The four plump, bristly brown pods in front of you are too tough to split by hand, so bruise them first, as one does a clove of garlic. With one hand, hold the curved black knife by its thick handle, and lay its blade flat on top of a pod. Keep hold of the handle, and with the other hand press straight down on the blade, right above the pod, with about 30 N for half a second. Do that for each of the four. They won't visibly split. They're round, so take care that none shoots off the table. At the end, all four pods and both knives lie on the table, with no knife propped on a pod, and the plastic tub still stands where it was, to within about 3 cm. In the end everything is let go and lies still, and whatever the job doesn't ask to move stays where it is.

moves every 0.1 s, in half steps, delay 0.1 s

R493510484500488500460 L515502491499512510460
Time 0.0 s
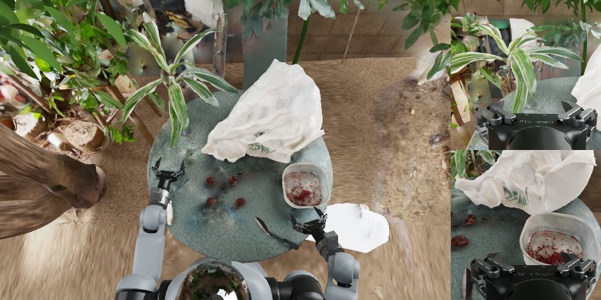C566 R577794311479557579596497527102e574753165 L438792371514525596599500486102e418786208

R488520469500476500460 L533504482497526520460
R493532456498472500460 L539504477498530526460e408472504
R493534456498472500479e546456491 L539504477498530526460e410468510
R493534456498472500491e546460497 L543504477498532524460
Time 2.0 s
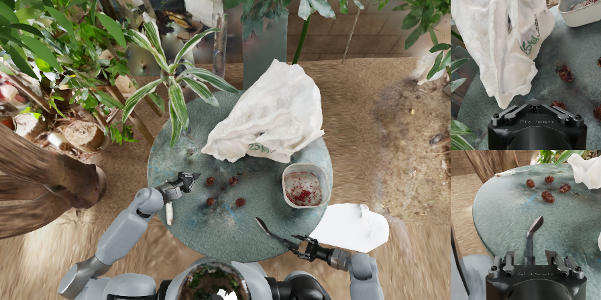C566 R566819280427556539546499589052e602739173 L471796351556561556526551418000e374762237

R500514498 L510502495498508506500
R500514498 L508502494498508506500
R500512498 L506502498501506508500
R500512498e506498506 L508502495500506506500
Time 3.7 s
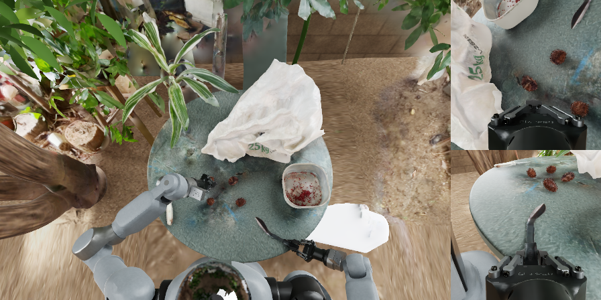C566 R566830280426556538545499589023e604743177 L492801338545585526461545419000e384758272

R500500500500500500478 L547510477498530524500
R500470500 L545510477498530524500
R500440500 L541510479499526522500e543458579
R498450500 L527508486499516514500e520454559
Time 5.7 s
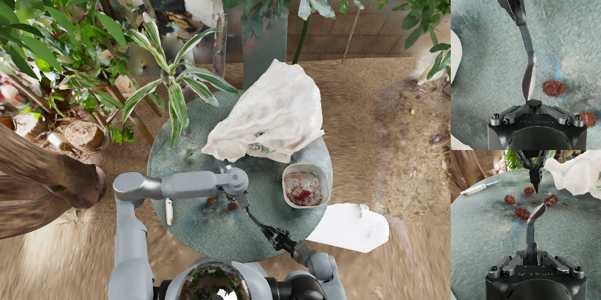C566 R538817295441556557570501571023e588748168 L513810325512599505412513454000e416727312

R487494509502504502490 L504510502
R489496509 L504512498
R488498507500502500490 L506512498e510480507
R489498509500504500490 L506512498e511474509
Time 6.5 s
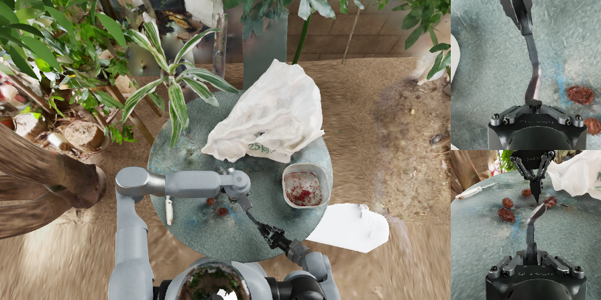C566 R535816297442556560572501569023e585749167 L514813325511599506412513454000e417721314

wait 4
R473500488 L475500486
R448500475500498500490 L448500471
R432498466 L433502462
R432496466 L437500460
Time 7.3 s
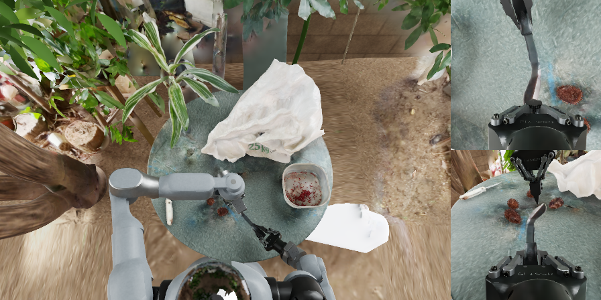C566 R527816293442556559572500569023e583748165 L506813321511599506412513453000e410720312

R434496466500496502490 L441500462e445474481
R440496470 L448498465e451472483
R446498473 L448498469
R467510484 L471510482
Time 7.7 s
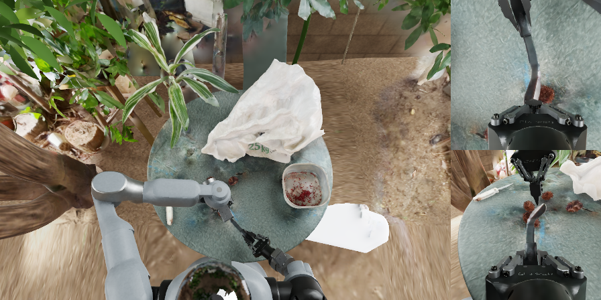C566 R515816287442556559571500570023e579746162 L494814314511599506412513454000e401717308

R488524495 L492522493
R502528500 L502530498
R500522500 L500532500
R500510500 L500526500
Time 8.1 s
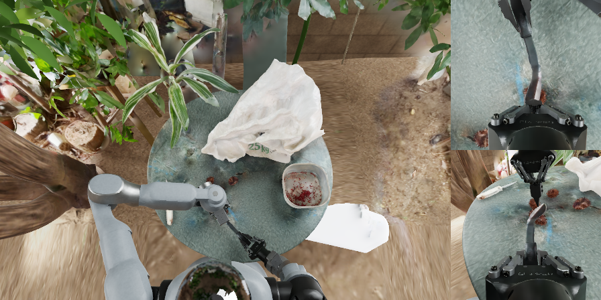C566 R513820287441555559571501571023e578747162 L493819313511599506412513454000e398719307

R502506500e512500505 L498522500
R502504500e512500505 L496516498
R500504498 L494514494
R500504498 L490518493
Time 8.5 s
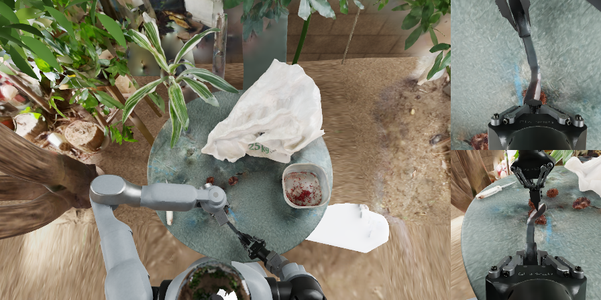C566 R513821287441555559571501570023e579747163 L493821313512599507412513454000e399720307

L485520489
L483522487
L481524487
L481524487
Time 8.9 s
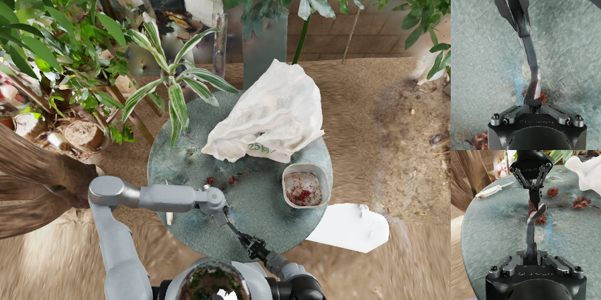C566 R513821287441556559571501570023e579747163 L493822313513599508412515455000e398721306

L481522487496500504500
L481522487496500504500
L481522487496500504500
L481522487496500504500
L481522487496498504500
L492508495496498506500
L500494502494500506500
L500482502
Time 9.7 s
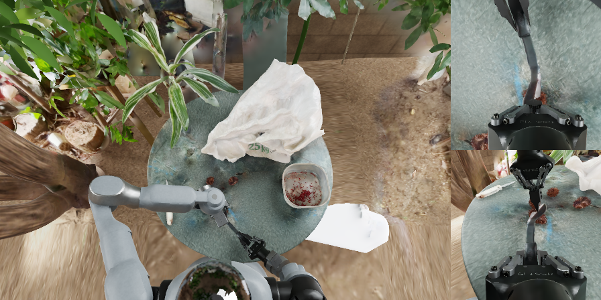C566 R513821287441555559571501571023e579747163 L493822313511599506412513455000e398720306

L498472502
R500480500 L502456502
R500460500 L502446500
R481464515500502498490 L485466517
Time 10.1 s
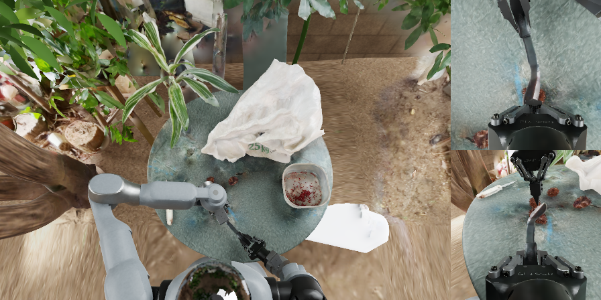C566 R513818286441556558571501571023e579748163 L493814313510599505412511454000e397717307

R462478530498502496490 L468490532
R451480541498504498490 L458500537
R457480541 L464500534
R462482532502504500490 L470500528
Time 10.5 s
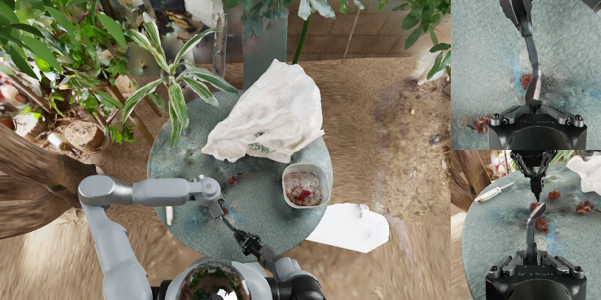C566 R506816292444560557572502569023e576753166 L486813319511599505412512455000e393715304

R472488526 L475502522
R475486520500502500490e501524520 L481500517
R483490517e505522520 L485500515e490484495
R483488515 L487500513e492482497
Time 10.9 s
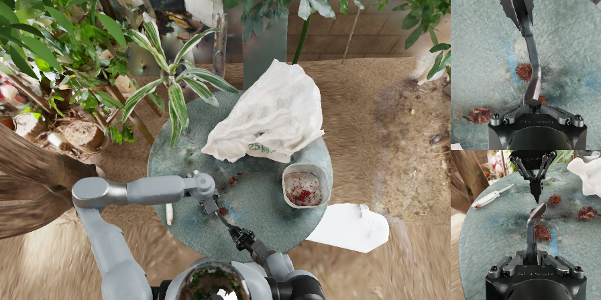C566 R501815295446561557573501568023e574759170 L482813323511599505412512455000e389713302

R487492515 L487500511
R489492513500502500490 L489500509
R489494513 L491500509
R489492513 L491500509
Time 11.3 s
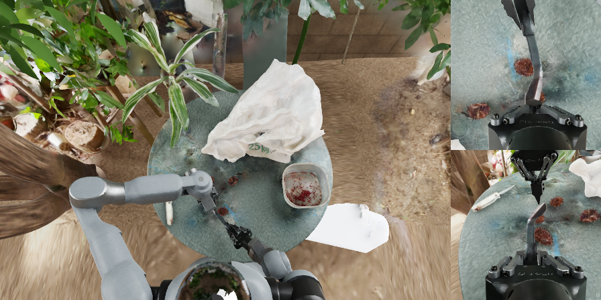C566 R499815296446562557574502568023e574762172 L480814324511599505412512455000e388712302

R491492513 L491500509
R495494508 L494498506
R499494508 L496498504
R500496506
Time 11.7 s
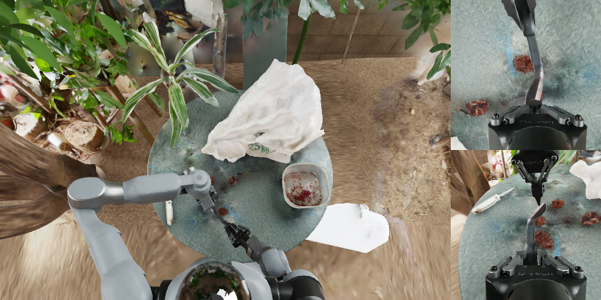C566 R498814297446562557574502568023e573763173 L479814325511599505412512454000e388712301

R500496504
R500496504
R500496504
R500496504
R500496504
R498498502
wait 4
R500518500 L500516500
R498536500 L500532500
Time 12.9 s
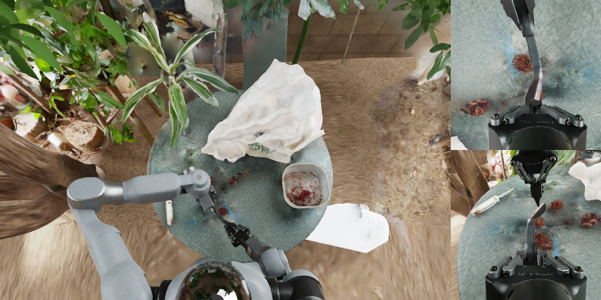C566 R498814298446561558574501568023e573764173 L479814326511599506412512454000e388712301

R500536498 L500538496
R500524498 L500536496
R500510500 L500528498
R500504500 L500524498
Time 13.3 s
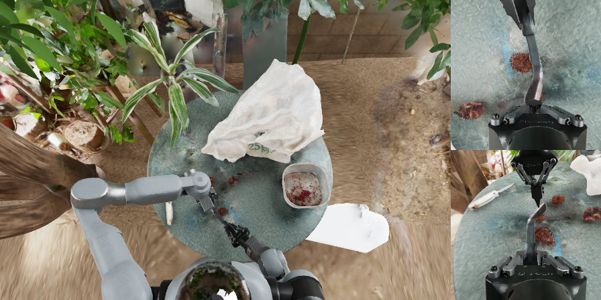C566 R498819298446561558574501568023e572764173 L478821326511599505412512454000e388715301

L500518496
Re514500505 L495516492
Re516500505 L493516488
L489520485
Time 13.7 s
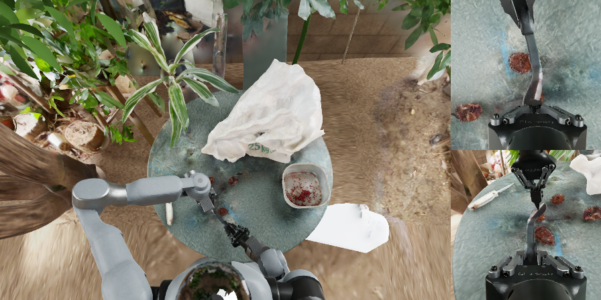C566 R498820298446561558574501567023e573764174 L479822326512599507412513455000e388716301

L487520483
L485522481
L485522481
L485520481
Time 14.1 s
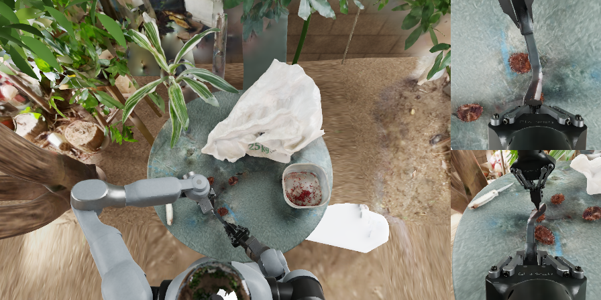C566 R498820298446561558574501567023e574764174 L479823326513599508412515455000e388716301

L485520481
L485520483
L485520483
L485520483
L493508490
L502496500
L502484500
L502472498
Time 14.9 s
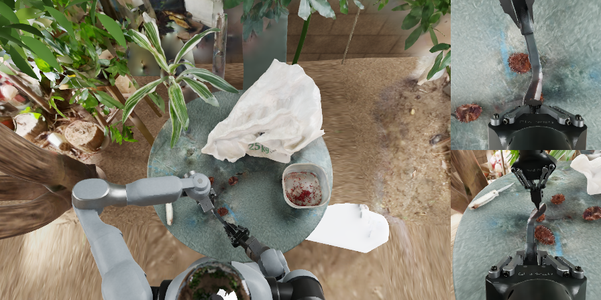C566 R498819298446561558574501567023e574764174 L478822326510599505412512454000e388715301

R500478500 L504452500
R500454500 L502440500e488482493
R502464524502496500490 L503462522e496490498
R505490546502494502490 L503490540
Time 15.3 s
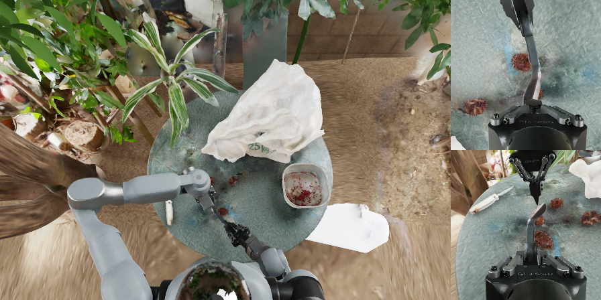C566 R497814299445561557573502568023e575766177 L479813327511599505412512455000e388712301

R512506567504492502490 L500502556
R513510573504490502490 L500500566
R514508563504492500490 L500500558
R511506553504494500490 L499500550
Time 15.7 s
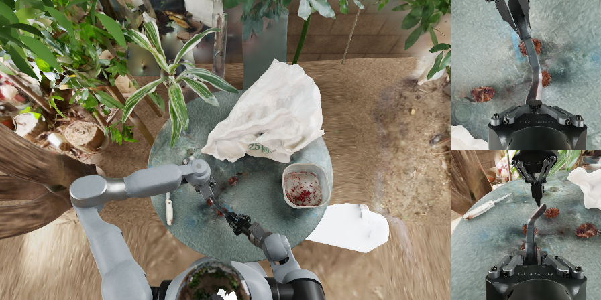C566 R499814312440558555569501573023e577774189 L478813338510599505412512455000e390712303

R509506546502494502490 L501500544
R509506544502494502490 L503500540
R508506536 L502500532
R506506528500496500490 L502500524
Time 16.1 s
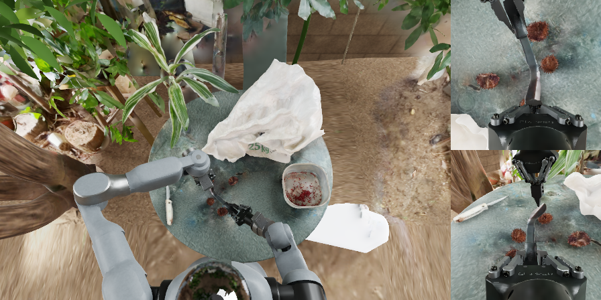C566 R500815320438557554566501575023e579779198 L478813345510599505412512455000e392712304

R505504522 L501500520
R507504520502498500490 L503500516
R503504514 L505498512
R503504512500498500490 L505498512
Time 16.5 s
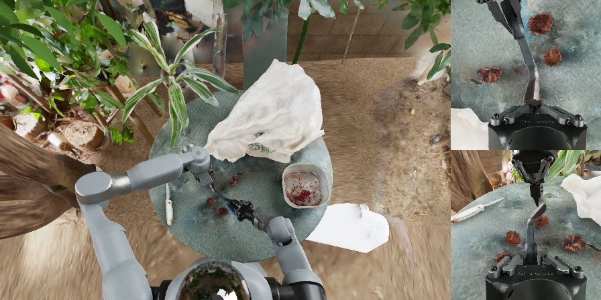C566 R501816324436556553564501577023e580781202 L477814349510599505412512454000e393712305

R503502512 L505500512
R503502512500498502490e491508511 L503500512e504488504
R503504510e489508509 L503500510e504488504
R505502510 L500500506
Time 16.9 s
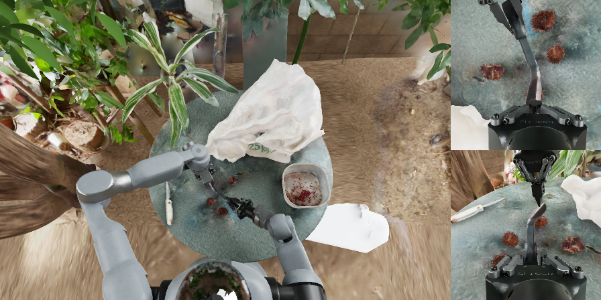C566 R501816326435556552563501578023e579781204 L478813351511599506412512454000e394711306

R502500504
hold
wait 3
R502518500 L500516500
R504534500 L500530500
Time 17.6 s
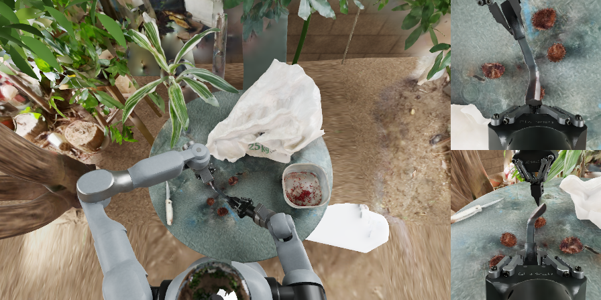C566 R501816327435555552563501578023e579782205 L478814351511599506412512455000e395711306

R504536498 L498538498
R502526496 L498536498
R500512498 L498528500
R500506498 L498522500
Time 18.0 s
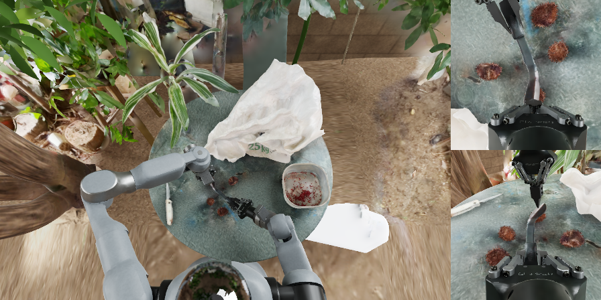C566 R501821327435556552563501578023e578782204 L478821351511599505412512454000e396714306

L498516496
L493516490
L489518489
L487522485
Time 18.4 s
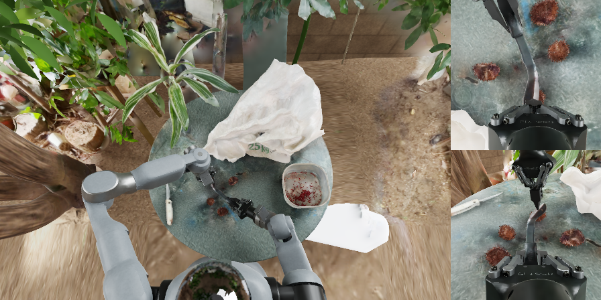C566 R501821327435556552563501578023e578782204 L478822351512599506412513455000e395715306

L485526481
L483528479
L483526479
L483526481
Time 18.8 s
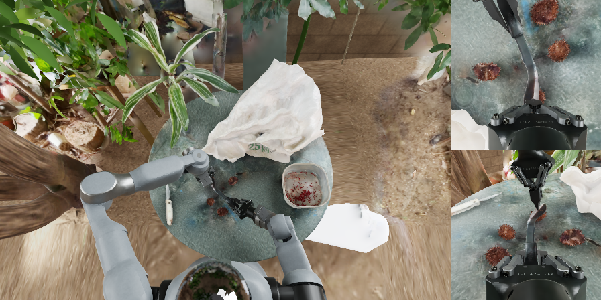C566 R501822327435556552563501578023e578782204 L478823351513599508412515455000e395715306

L483526481
L483524481
L483524481
L483524481
L493510490
L502496502
L500484500
L498472500
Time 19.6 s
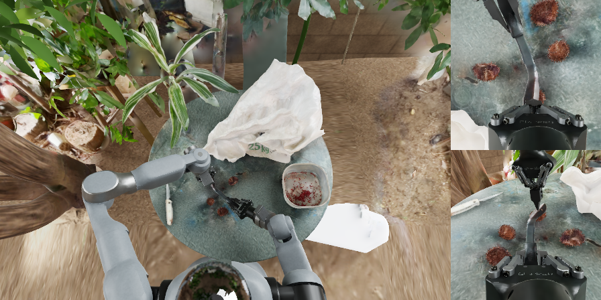C566 R501821327435555552563501578023e578782204 L478821351511599505412512454000e395714306

R500478500 L500452502e486488493
R500456500 L502440500e486484493
R524462504 L526462500
R549482507 L548488501
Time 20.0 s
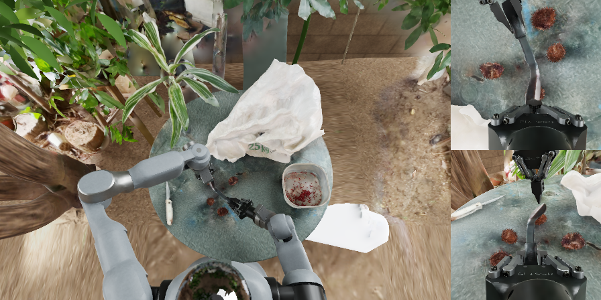C566 R502816326434555551563502578023e580781204 L479813352511599506412512454000e397712307

R570502504 L564502496
R576504501500498498490 L568502500
R564506504 L554500501
R557504506e512492493 L544500501
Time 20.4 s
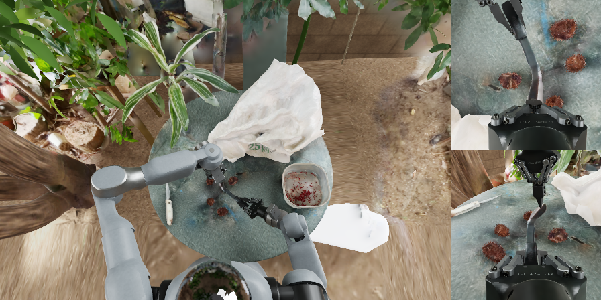C566 R515816327434555551562501579023e585778203 L493813351511599505411512455000e405713311

R548502501e507492492 L538502504
R546502503 L540500499
R536502502 L530500500
R530502502 L522500503
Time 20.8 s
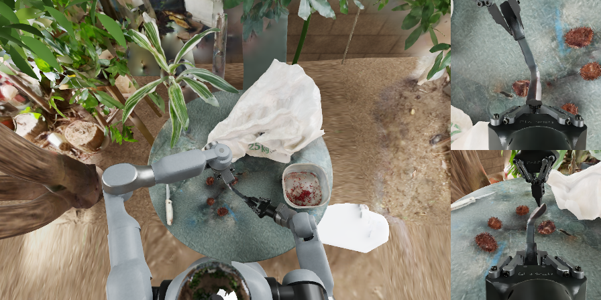C566 R523816326434555551562501579023e588776202 L500813351511599505411512455000e412713313

R524502502 L518500501e516490507
R520502503 L516500501e514488505
R518502501 L512500503
R518502501 L510502501
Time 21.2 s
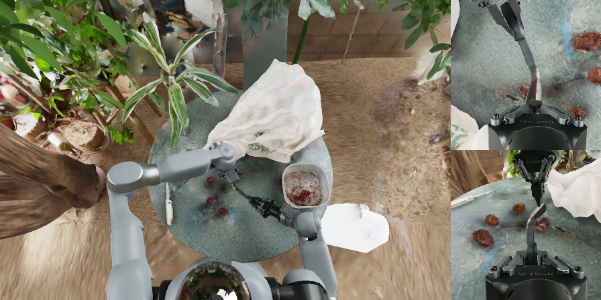C566 R526816327434555551562501579023e589776201 L503813351511599505412512455000e415713315

R516502501 L510500501
R516500501 L510500499
R514500501 L508502499
R510502501 L504502500
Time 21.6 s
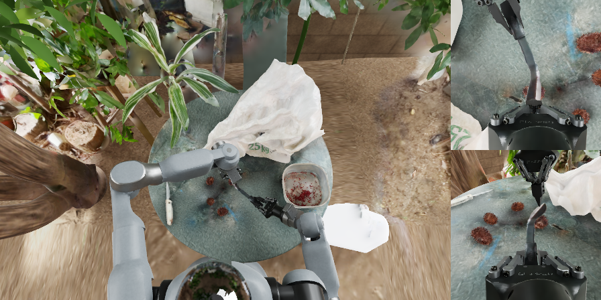C566 R529816326434556551562501579023e590775201 L506813351511599506412512455000e417713315

R504502502
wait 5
R502512502 L502510500
R500526504 L502522500
R500528502 L500532500
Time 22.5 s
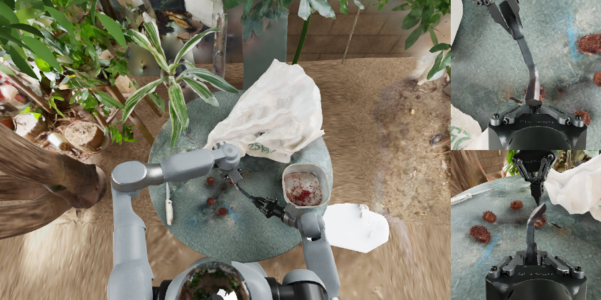C566 R529819327434556551562501579023e590775201 L506816351511599505412512454000e418714315

R498520500 L496534502
R500510502 L498528500
R498504500 L498522500
L496518498
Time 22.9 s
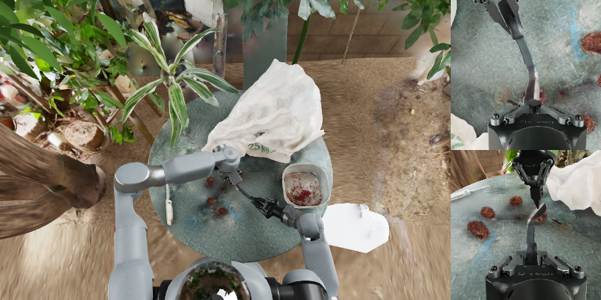C566 R529820327434556551562501579023e589775201 L506821351511599505412512454000e418717315

L492516495
L490518493
L485522489
L483524487
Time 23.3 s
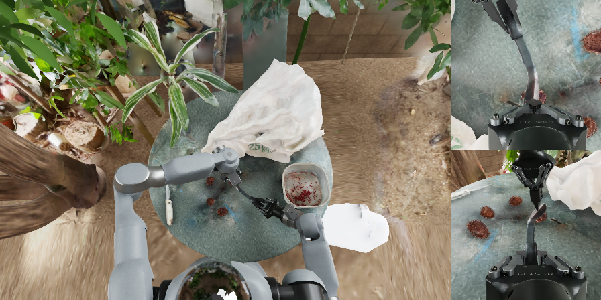C566 R529821327435556551562501578023e589775201 L506822351512599506412514455000e418718315

L481526485e486520493
L481524485e490520493
L481524485
L481524485
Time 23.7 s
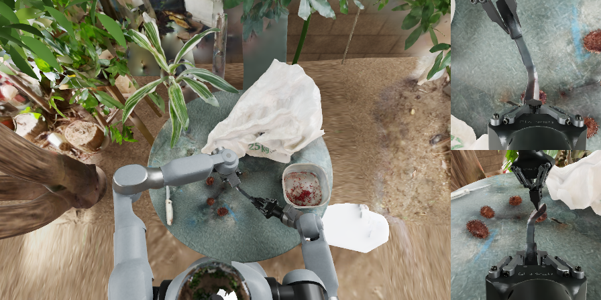C566 R529821327435556551562501578023e589775201 L506822351513599507412515455000e417719314

L481524485
L481522485
L481522485
L492508495
L500494502
L500496502
L500484502
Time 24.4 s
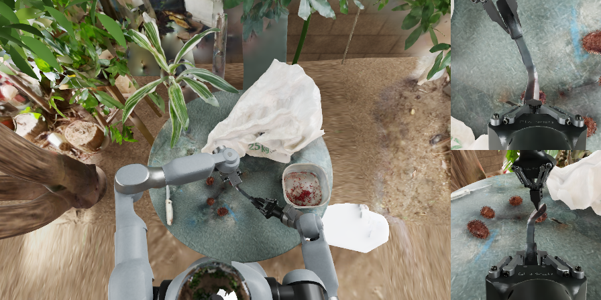C566 R529821327434556551562501578023e589775201 L506822351511599505412512454000e418718314

L500474502
L500476502
R502482500 L500470500
R502462500 L498456498
